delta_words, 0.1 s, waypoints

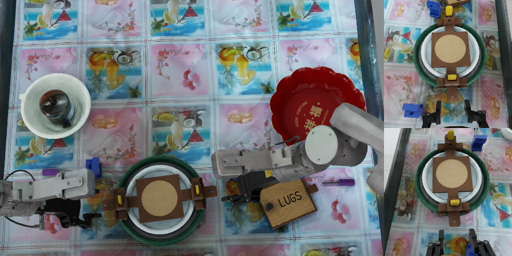R 69 975 192, -61 78 -9, -14 0 99, 41. L -189 976 157, 61 79 8, 14 -1 -99, 39. Camera 1089, 0 95 30, 100 0 0

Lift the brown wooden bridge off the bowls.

R left 25 down 31 near 5 tipaway 0 L right 20 down 28 away 3 tipaway 0 open 1
